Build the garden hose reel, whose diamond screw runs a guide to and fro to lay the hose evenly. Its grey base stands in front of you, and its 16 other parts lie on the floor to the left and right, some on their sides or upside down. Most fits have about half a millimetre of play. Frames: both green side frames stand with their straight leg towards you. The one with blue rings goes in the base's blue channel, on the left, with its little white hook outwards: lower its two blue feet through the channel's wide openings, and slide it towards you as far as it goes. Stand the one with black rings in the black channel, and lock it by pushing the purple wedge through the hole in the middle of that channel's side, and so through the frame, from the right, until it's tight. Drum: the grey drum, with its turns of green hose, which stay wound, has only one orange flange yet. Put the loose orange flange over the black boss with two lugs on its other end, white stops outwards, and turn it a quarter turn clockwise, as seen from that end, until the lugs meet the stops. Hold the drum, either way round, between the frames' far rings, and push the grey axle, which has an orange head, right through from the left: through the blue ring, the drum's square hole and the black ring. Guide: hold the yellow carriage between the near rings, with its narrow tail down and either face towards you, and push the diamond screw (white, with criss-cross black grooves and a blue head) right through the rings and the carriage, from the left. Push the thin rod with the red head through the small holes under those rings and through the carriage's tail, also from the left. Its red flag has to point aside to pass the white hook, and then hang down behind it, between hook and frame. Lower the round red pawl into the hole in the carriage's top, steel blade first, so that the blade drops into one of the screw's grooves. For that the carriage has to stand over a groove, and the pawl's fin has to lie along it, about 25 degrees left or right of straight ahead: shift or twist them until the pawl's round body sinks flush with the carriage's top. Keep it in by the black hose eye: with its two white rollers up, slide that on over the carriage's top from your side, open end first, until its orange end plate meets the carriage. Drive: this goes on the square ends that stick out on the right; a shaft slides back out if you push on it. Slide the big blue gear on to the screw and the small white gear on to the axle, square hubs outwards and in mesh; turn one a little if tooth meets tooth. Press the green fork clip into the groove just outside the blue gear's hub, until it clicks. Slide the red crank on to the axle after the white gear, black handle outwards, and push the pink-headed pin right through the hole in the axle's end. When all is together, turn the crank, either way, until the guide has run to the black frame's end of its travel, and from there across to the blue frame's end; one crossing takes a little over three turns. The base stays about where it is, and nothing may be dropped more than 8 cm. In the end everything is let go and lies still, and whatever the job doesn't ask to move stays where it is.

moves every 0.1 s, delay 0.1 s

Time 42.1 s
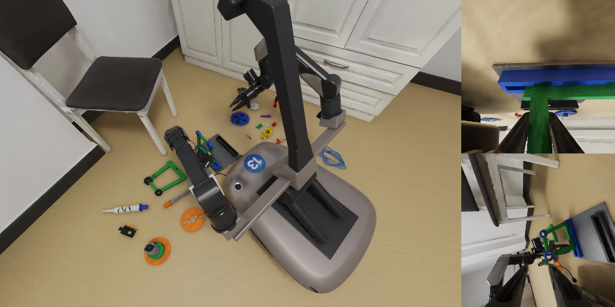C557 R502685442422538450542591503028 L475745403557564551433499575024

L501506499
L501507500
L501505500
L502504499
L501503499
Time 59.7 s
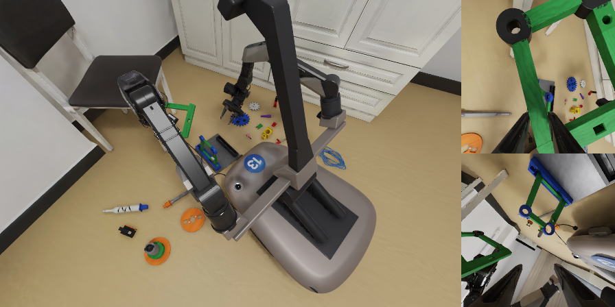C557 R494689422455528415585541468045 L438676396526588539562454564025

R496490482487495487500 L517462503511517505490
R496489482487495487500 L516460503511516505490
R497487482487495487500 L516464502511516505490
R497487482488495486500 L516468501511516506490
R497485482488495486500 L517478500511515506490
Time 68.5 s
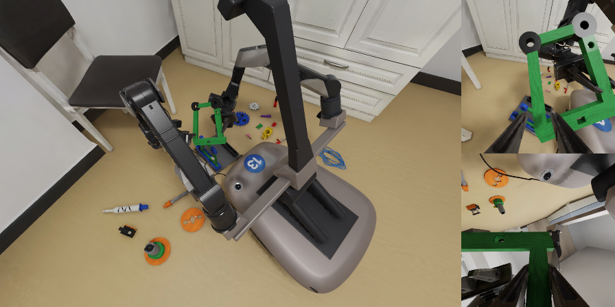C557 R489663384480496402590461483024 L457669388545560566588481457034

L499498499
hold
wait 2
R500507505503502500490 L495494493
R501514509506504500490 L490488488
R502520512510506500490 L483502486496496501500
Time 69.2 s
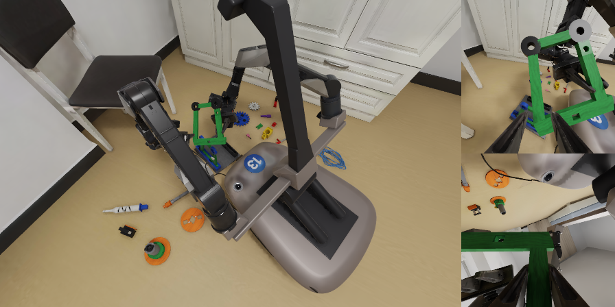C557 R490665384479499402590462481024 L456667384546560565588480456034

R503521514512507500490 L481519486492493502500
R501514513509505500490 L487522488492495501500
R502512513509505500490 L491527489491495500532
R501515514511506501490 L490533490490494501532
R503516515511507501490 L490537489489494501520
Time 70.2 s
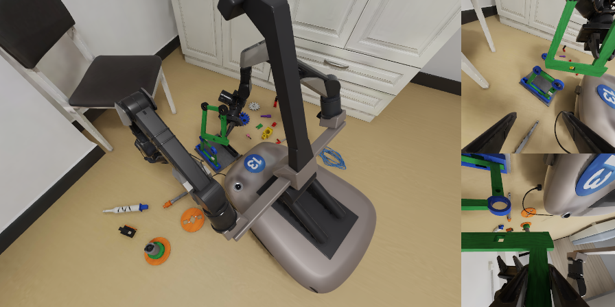C557 R493683396460534415583474451024 L446694371532581550595474481066

R504514520510507500490 L496537481488494501500
R505518520511507499490 L498536479488494501500
R506520520511507499490 L498535479489494501500
R506522520510507499490 L498535478490494501500
R506528519509507499490 L500534476489494501500
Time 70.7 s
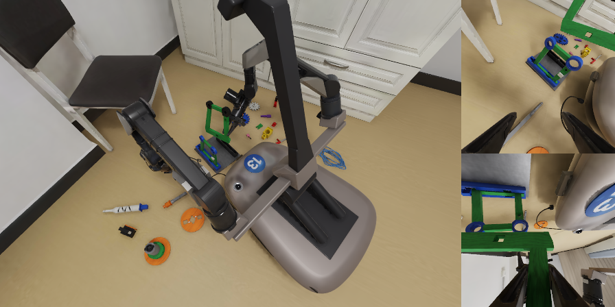C557 R495691404451548427577483438024 L445710362525590537597475496066

R506533518509506499490 L500534474489493501500
R507537516508506498490 L501533474489494502500
R507538514507505498490 L502532472489494502500
R507539513506504498490 L504531472489494501500
R507539512506504498490 L504530471489494501500
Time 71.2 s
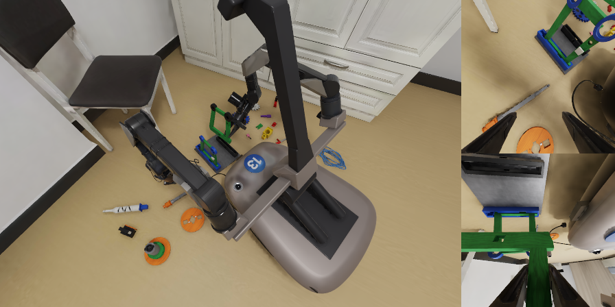C557 R497706411446557437571490430024 L445724350519596522597479510066

R508539512506504498490 L505529470489494502500
R510539511505504498490 L505528470489494503500
R511539511505504498490 L507527469489494502500
R512538510505503498490 L509526467489494502500
R513537508504502498490 L509525466489494503500
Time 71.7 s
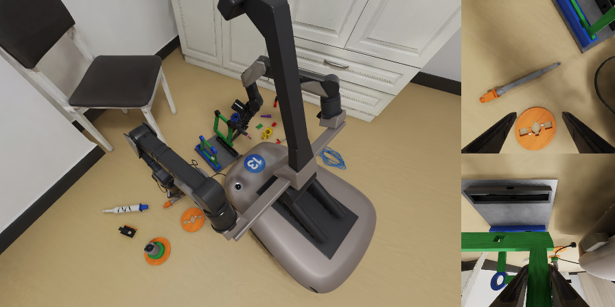C557 R500723416444562446567496426024 L446736336512599505596487523066

R512535507504503498490 L510524466489495502500
R508528505503502499490 L511521467489495502500
R505521501 L510518471491495502500
R502515501 L508514477493496502500
R502512501 L506512481494497502500
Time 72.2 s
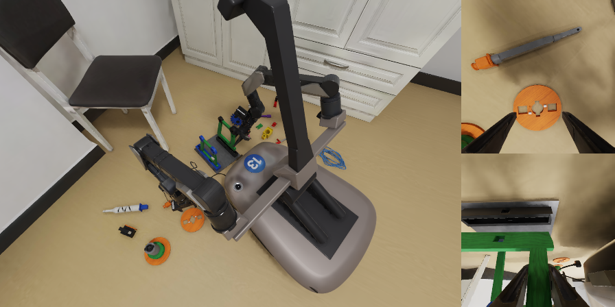C557 R503734417443565449565497424024 L450744322509599490595495532066

R502509502 L504508488496498501500
R501507503 L502509492497499501500
R501505503 L500509494
R500504503 L501509495499499501500
R500504503 L501508495498499501500
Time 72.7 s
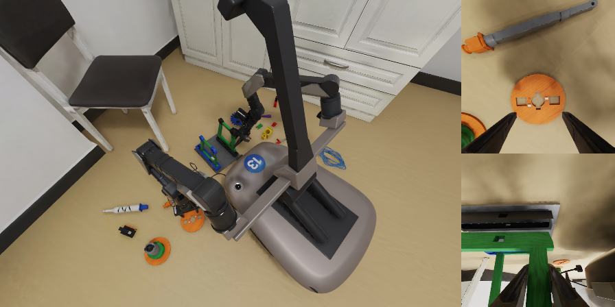C557 R503737417444565449565497424024 L452748317508599485594498534066

R500504503 L500508495
R501506504 L500506498
R501508504 L500503499
R501507504
R501504503 L498501501
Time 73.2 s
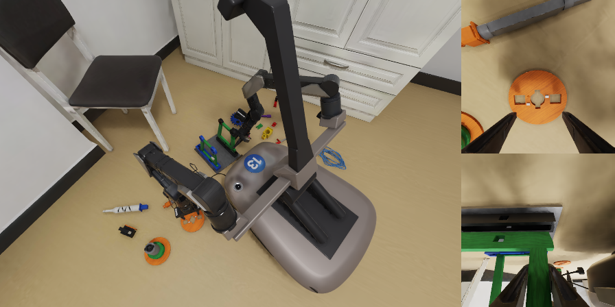C557 R503739417443565449565497424024 L452750316508598484594498534066

R501502502 L498501501
R500501502 L498501501
R500501502
R500501502
R500500502
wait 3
R501503500499499501490
R502506500
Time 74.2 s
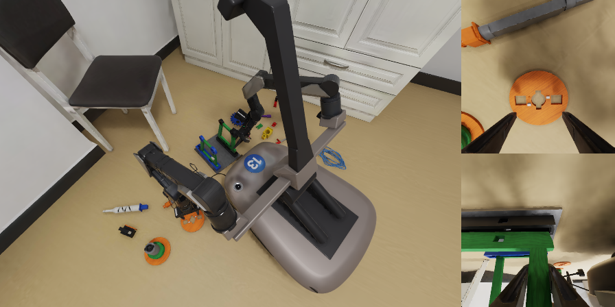C557 R504739418443564448566498425024 L452750317507598484594499535066

R502505500
R503505498
R501504498
R500504499
R500504499
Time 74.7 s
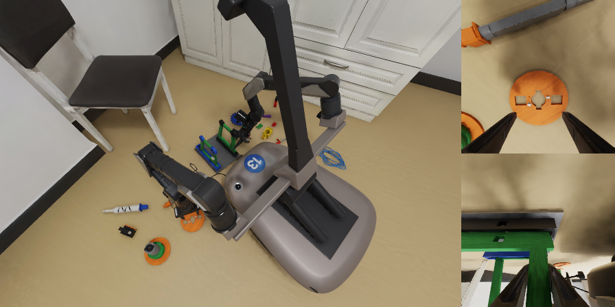C557 R504741418443564448566498425024 L452750317507598484594499535066

R501505499
R501508499
R500500500
R500500500500500500490
hold
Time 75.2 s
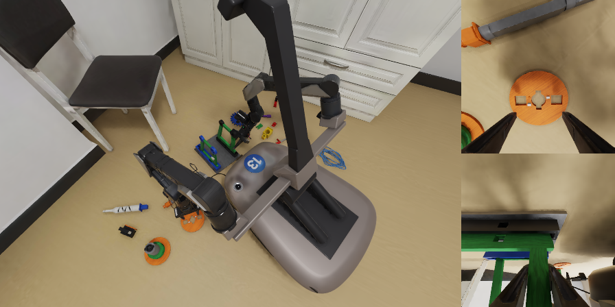C557 R504742418443563448566498425024 L452750317507598484594499535066

hold
hold
R500499496
R500498493
R501499495
R501502498
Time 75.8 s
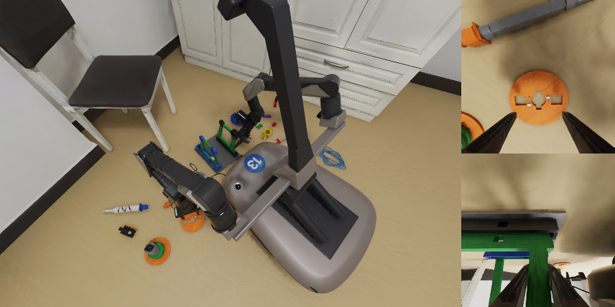C557 R504742418442563448566499425024 L452750317507598484594499535066

R501505500
R502507501
R502506501
R502507500
R501508499
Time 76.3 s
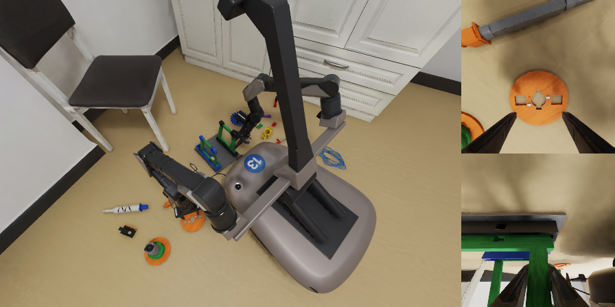C557 R504743418443563448566498425024 L452750317507598484594499535066

R500506499
R501506498
R501507499
R501506499
R501505499
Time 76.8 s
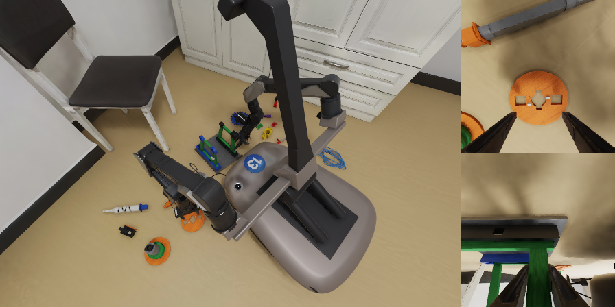C557 R504746418443563448566498425024 L452750317507598484594499535066

R501504498
R500504498
R500504499
R501503499
R501502499
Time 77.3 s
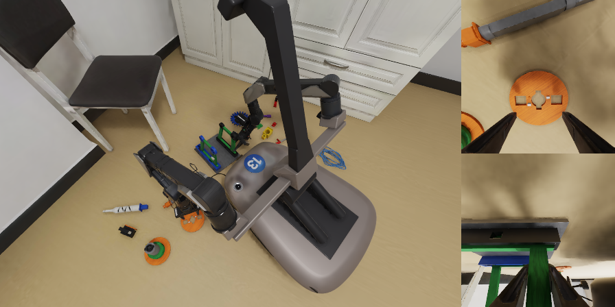C557 R504747418443563448566498425024 L452750317507598484594499535066

hold
R500501498
R500500500
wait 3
R500500499500500500521 L500509499
R500500499500500500521 L502518498
R500500500500500500518 L503523497
L505524494
R506494504 L504519495
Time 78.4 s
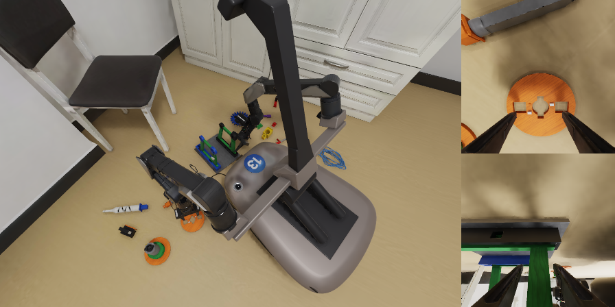C557 R504747418443563447566498425043 L451758316506599485594500535066

R512488509 L505515496
R518482518501500500500 L504510497
R519478526503500501500 L503507498
R515481524503500501500 L503503499
R511490525508497503500 L502502499
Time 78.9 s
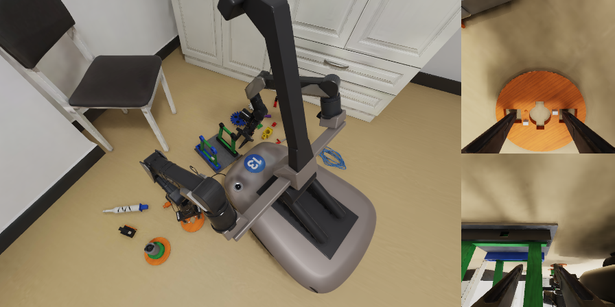C557 R512740424443564448569501427043 L452762315506599484594500535066

R509498527513493506500 L502502500
R510502529514492506500 L501501500500500500460
R510504530514493506500 L502500500500500500460
R509505528515493506500 L502500500500500500460
R510505527515492505500 L501500500500500500460
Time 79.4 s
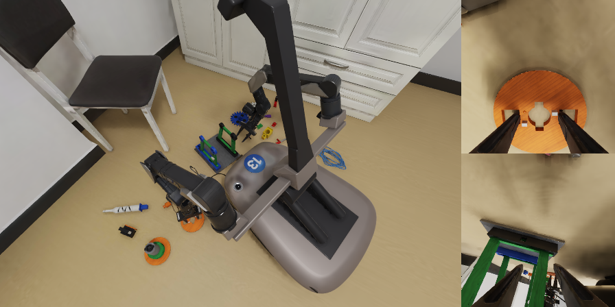C557 R517742435443568455578527443043 L452762315506599484594500535051

R511505526514491504500 L501497499500501500460
R511505527514491504500 L501494498499501499460
R510505527514491504500 L501482499
R511504526514491504500 L500472500
R512504526514491504500 L498478501
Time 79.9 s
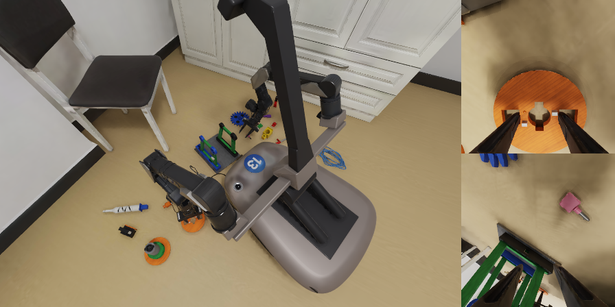C557 R521744445444573460583544465043 L454757314508598483594499535051

R513504527514491504500 L495490503
R514504527514491503500 L496497502
R514504526514490502500
R514503525514490502500
R514503525514490503500
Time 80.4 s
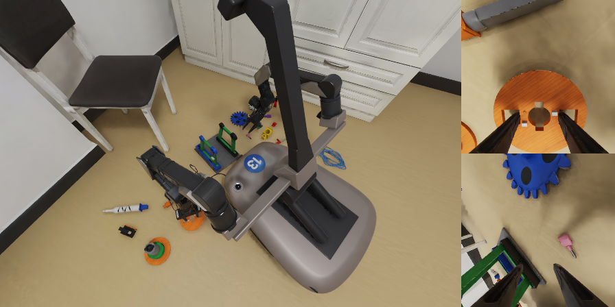C557 R527747455446578468583555494043 L452755316507598484594499535051

R515502525514490502500
R516503525514489502500
R516502525513489501500
R517502525513489501500
R517501525513489501500
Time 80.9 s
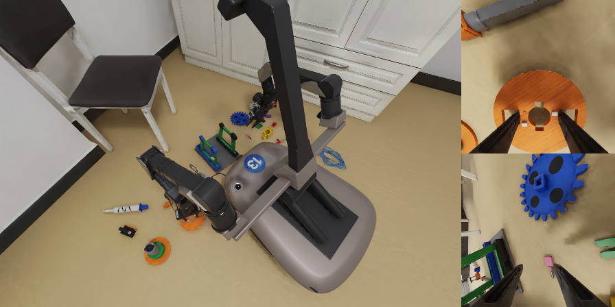C557 R534748465448582475578557525043 L452755315506598484594500535051

R517501524513489501500
R518501524513489500500
R519501523513489500500
R519500523513488500500
R519500523512488500500
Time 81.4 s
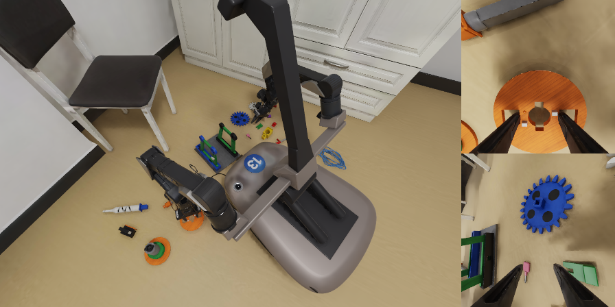C557 R542749475451585482567550555043 L452755315506598484594500535051

R519499523512488499500
R520499523512488499500
R520499522512488499500
R521499522512487499500
R522498521511487498500
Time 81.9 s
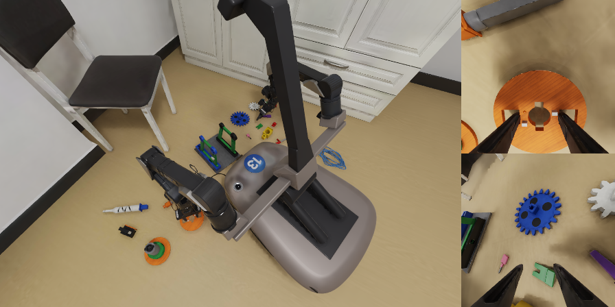C557 R551750484455588488550536579043 L452755315507598484594499535051

R522498521511488498500
R521497521511487498500
R522497520511487497500
R523497520511487497500
R523497520511487497500
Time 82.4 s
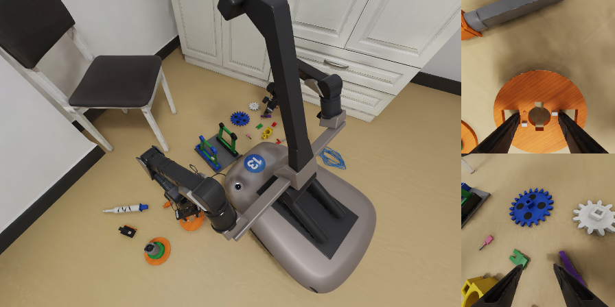C557 R560749492459591494528518594043 L452755315507598484594499535052

R523496519510487497500
R521496517509488497500
R516496513506492498500
R513497511505494498500
R512497509504494498500
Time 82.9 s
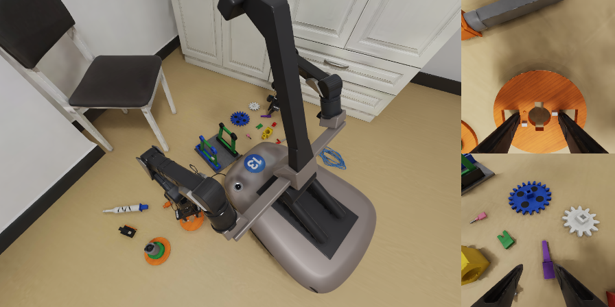C557 R569748498463593499509505599043 L452755315507598484594499535052

R511497509504494498500
R509497508504495499500
R506498507503498499500
R505501504501499499500
R505504503501498499500
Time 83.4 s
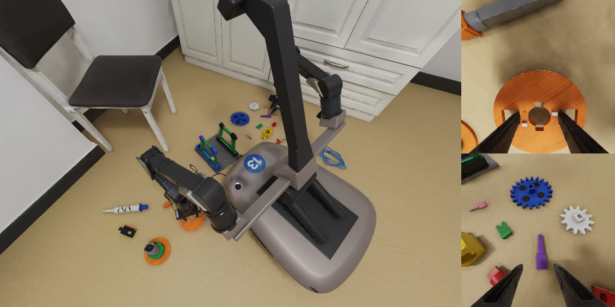C557 R572748501464593500502500600043 L452755315507598484594499535052

R505506502
R506507500501499499500
R505506498
R504503499
R503501500
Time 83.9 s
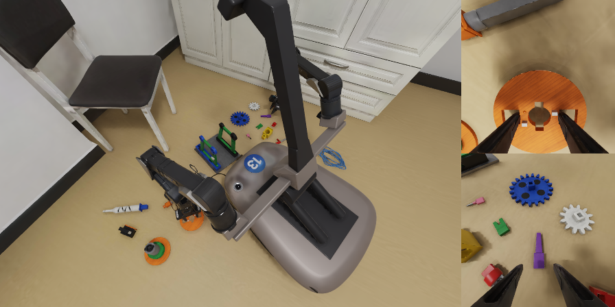C557 R572750501465594501499499600043 L452755315507598484594499535052

R502501501
R502501501
R502501500
R502500499
R502500499
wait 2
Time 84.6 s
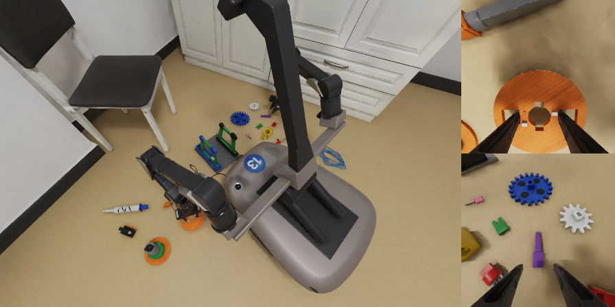C557 R573750502465594501499498600043 L452755315507598484594499535052

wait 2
R497509499 L499491499501499500490
R494519498499500500500 L499481498
R494524496 L487475494500493500490
R496524494 L476475491499488500490
R497518493 L473480491499488501490
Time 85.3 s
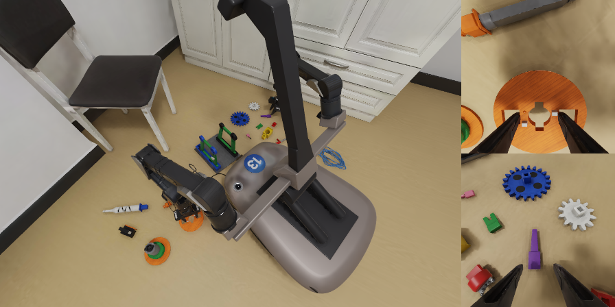C557 R573756503465594502500498600043 L450747312510598483591498542052

R497514494 L474479491500488502490
R497511496 L474477490500487501490
R496509497 L474476488500487501490
R496507497 L472475488500487502490
R497506496 L474473486500486502490
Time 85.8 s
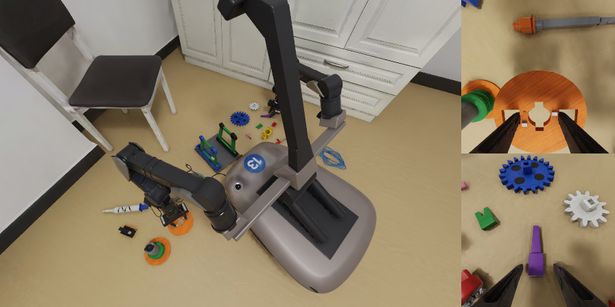C557 R572761502466594502500498600043 L440735305515598485579497562052

R497505497 L477476487500487502490
R497504497 L476477485500486502490
R497503498 L476477483501484502490
R497502497 L480483487500488502490
R497501497499500500460 L479487485500487502490
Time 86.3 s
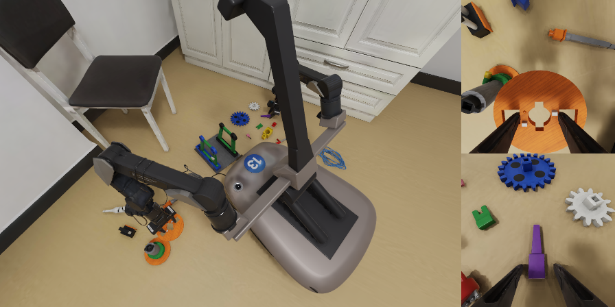C557 R572762502466594502500498600037 L432726298518598488562498579052

R497500497499500500460 L478489483501484501490
R498500498499500500470 L474491475500480502490
R498500499499499500480 L473494474500480503490
R498500499499499500480 L475496473501481502490
R498500499500500500480 L478496472501481502490
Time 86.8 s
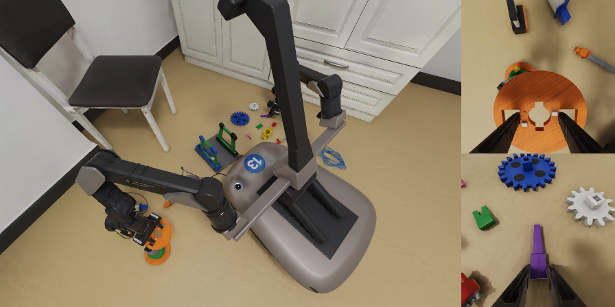C557 R572762502466594501500499600021 L422722288519598495537497593052

R500497500 L480498472501481502490
R502494501 L483500474501483501490
R504495502 L489502482500490501490
R503488505 L495508492500496500490
R501483506 L499512499
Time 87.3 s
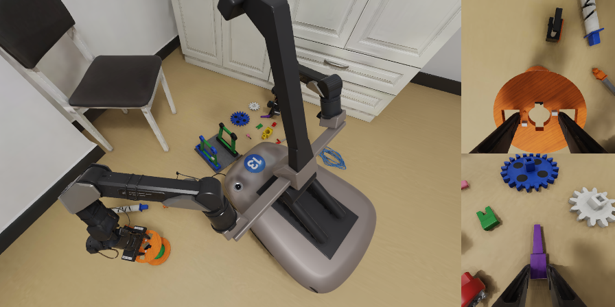C557 R572761500466594499500501600021 L415722278517598500515497599052

R500481506 L499514501
R499483508 L500513502
R500486507 L499511502
R502491506 L499510501
R503494506 L498510501
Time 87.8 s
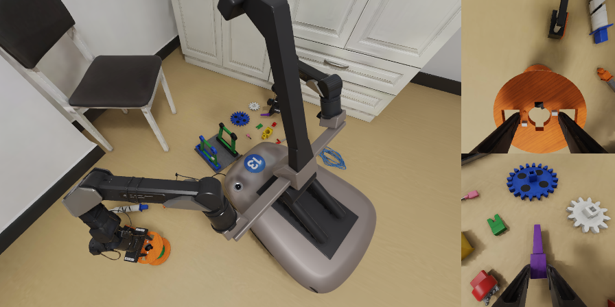C557 R571756500466594499499500600021 L415726278519598500515497599052

R503497506 L498507501
R503497505 L498508501499500501490
R502497505 L498508500
R502497505 L498507501
R502498504 L499504501
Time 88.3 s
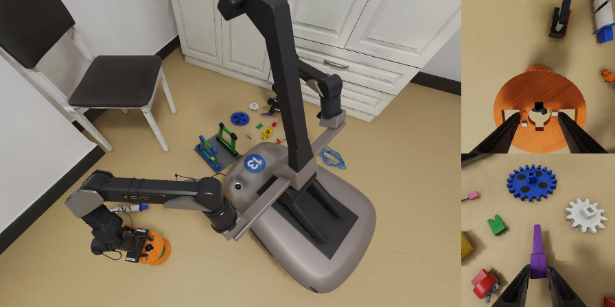C557 R571755501466594500499500600021 L415729278518598500514497599052

R501499503 L498503501
L498502501
L498502501
L498502501
L499502501
hold
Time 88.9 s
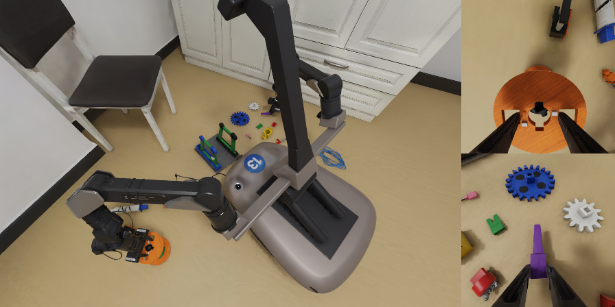C557 R572755501466594500500500600021 L415729278518598500515498599052

hold
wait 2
L499501500499501500490
L498503500
L497504500499501502490
L498505500
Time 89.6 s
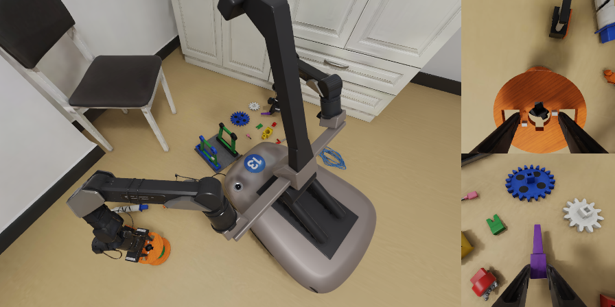C557 R572755501466594500500500600021 L413730278516599498516499599052

L499504500
L502504500
L502504499
L501504499
L501506499
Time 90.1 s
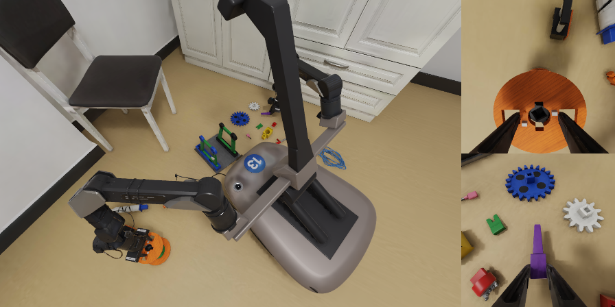C557 R572755501466594500500500600021 L413731278516599498516499599052

L501508500
L500500500
hold
L500500500
hold
L501500499500498500490
L502500499500496500490
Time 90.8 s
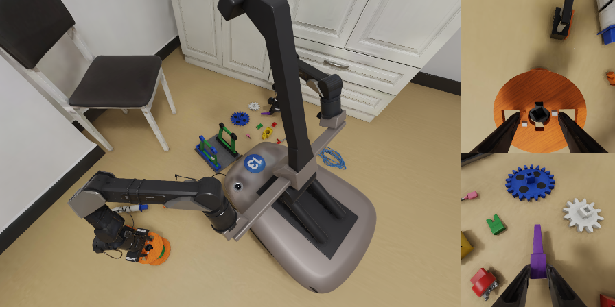C557 R572755501466594500500500600021 L413731278516599498515499599052

L503500498500496500490
L502500499500497500490
L502500499500497500490
L503501499500496500490
L503501499500496500490
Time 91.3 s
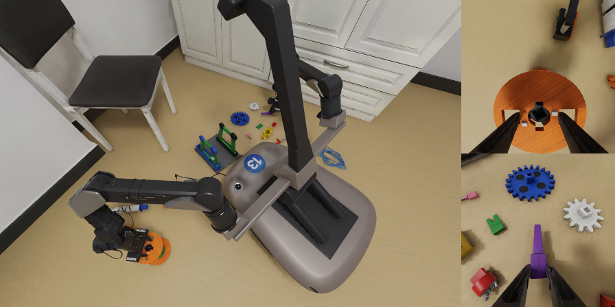C557 R572755501466594500500500600021 L413731278516599498509500600052

L503501500500496500490
L501501500
L499502501500500500490
L499502501
L500502501
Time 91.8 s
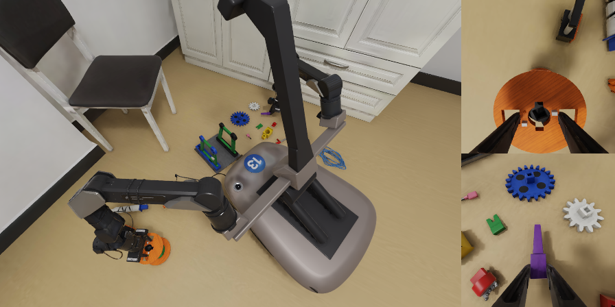C557 R572755501466594500500500600021 L414731278516599499505501600052

L500503501
L500503501
L500504501
L501504501
L500506501
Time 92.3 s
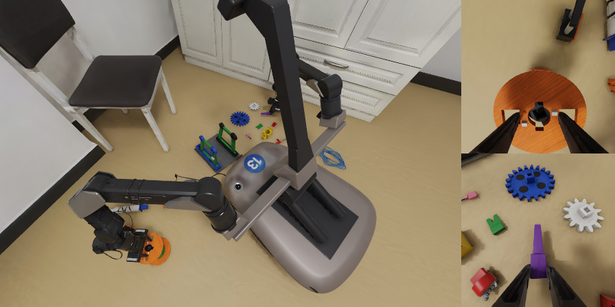C557 R572755501466594500500500600021 L414731278516599499505501600052

L500509501
L500511501
L500500500500500500490
hold
hold
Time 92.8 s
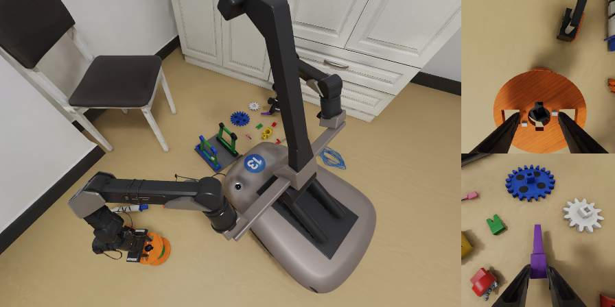C557 R572755501466594500500500600021 L414731278517599499504501600052

hold
R499491499 L501498500
R497483499501499499490 L502495499
R484486493501496499490 L501494499500497500490
R471494488501492500490 L503494500501494499490
R464500482499490500490 L502494501501493499490
R461503476498489499490 L502493500501492499490
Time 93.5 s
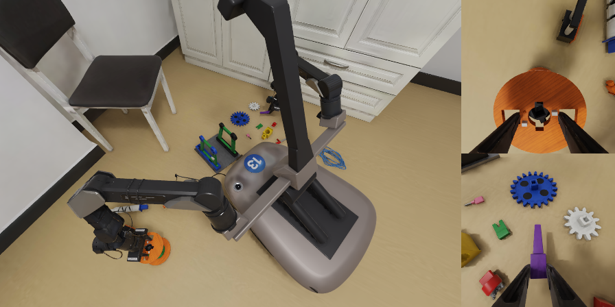C557 R566751498467595499493499600021 L414730279517599500500500600052

R462503476499489499490 L503493500501492499490
R462502478500489500490 L503493499501493499490
R463502476500489500490 L503493500501493499490
R464502474500490500490 L502493500501493500490
R464502472499490500490 L503493500501493500490
